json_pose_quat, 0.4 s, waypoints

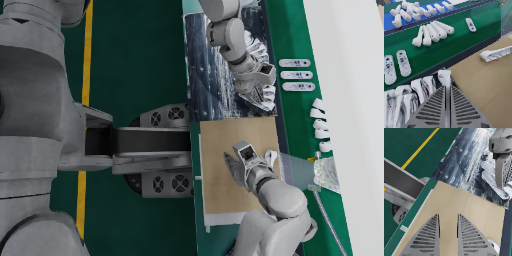R 275 -81 120, -11 43 -89, 91 40 8, 42. L 406 109 76, 48 -31 -82, -54 -84 0, 8. Base. Camera 129 -138 845, 1 20 -98, 100 -7 0
{"right": {"position": [0.275, -0.081, 0.120], "rotation": [0.169, -0.525, -0.819, -0.157], "gripper": 0.042}, "left": {"position": [0.406, 0.109, 0.076], "rotation": [0.087, 0.915, -0.268, 0.289], "gripper": 0.008}, "base": [0.000, 0.000, 0.000]}

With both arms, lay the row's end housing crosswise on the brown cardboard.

{"right": {"position": [0.275, -0.081, 0.119], "rotation": [0.168, -0.526, -0.819, -0.157]}, "left": {"position": [0.407, 0.110, 0.079], "rotation": [0.087, 0.914, -0.268, 0.291], "gripper": 0.000}}
